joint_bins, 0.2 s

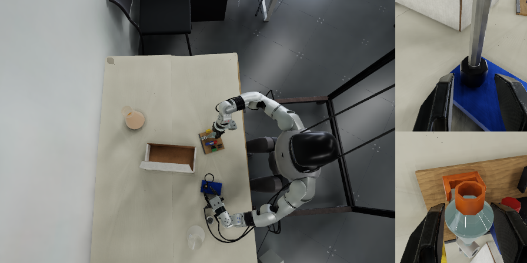R joints -53 -58 32 16 -73 -74 31, 296 -174 28, 20 24 -95, -14 97 21, 38. L joints -48 39 -37 56 -40 -17 -57, 368 110 29, 38 -85 -36, -91 -41 1, 33. Camera 417 89 1143, -2 -25 -97, -100 10 0

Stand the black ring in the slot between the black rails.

126 123 140 127 129 136 121 84 124 123 127 135 130 126 128 103
